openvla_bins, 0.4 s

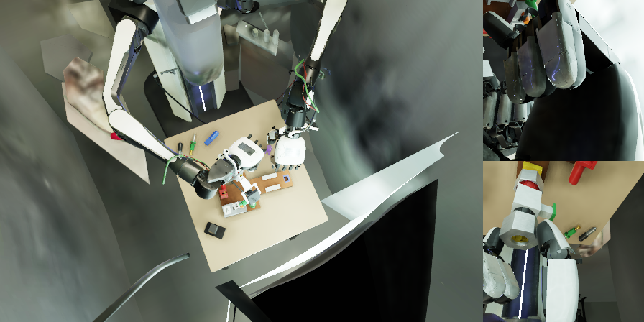R -10 2 1363, -39 -20 90, -75 63 -19, 37, tips 43 104 67, 46 42 73, 22 75 5, 35 74 -9, 46 75 -28. L 100 -36 1391, -78 8 62, 8 100 -2, 34, tips 38 -104 73, 39 -44 75, 22 -73 14, 36 -74 -2, 51 -73 -16. Camera 1452, 0 -28 -96

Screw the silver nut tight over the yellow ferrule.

128 129 128 128 137 157 57 128 128 128 128 128 128 128 128 128 128 128 128 128 128 128 128 128 128 128 128 128 107 128 128 128 128 128 128 128 128 128 128 128 128 128 128 128
